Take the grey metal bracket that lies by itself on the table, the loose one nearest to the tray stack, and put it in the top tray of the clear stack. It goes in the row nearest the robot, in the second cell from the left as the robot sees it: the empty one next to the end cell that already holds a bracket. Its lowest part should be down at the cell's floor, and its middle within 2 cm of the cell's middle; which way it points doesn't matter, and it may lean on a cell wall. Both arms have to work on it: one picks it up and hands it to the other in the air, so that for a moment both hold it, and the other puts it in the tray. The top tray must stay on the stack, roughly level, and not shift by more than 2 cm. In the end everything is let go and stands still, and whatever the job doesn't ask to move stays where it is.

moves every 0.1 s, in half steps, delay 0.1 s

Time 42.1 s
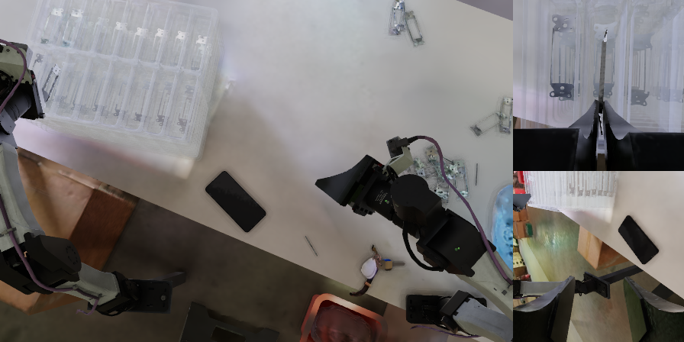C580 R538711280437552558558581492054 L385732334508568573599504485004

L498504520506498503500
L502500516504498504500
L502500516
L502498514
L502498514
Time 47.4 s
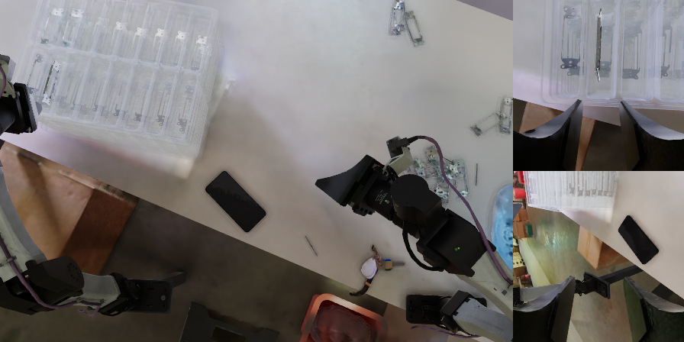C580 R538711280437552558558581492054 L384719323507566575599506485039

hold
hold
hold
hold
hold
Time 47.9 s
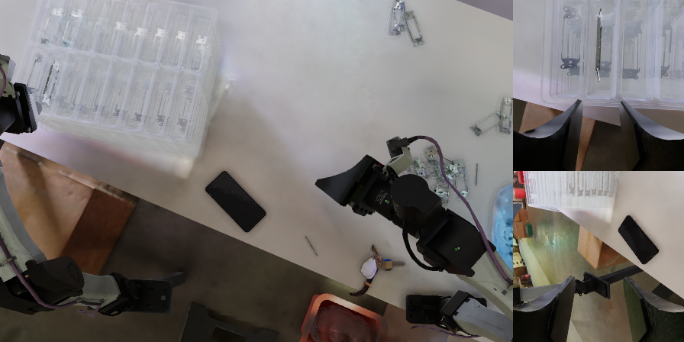C580 R538711280437552558558581492054 L384719323507566575599506485039

hold
hold
hold
hold
hold
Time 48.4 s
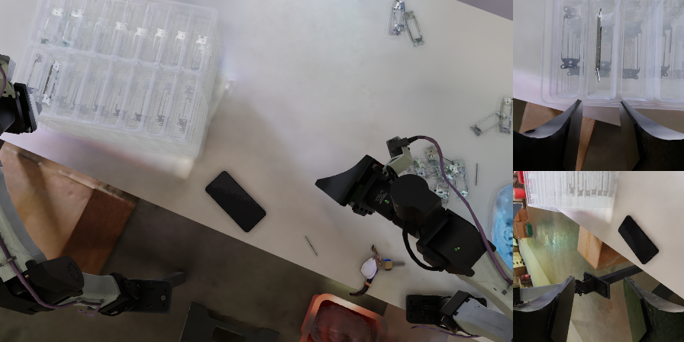C580 R538711280437552558558581492054 L384719323507566575599506485039

done
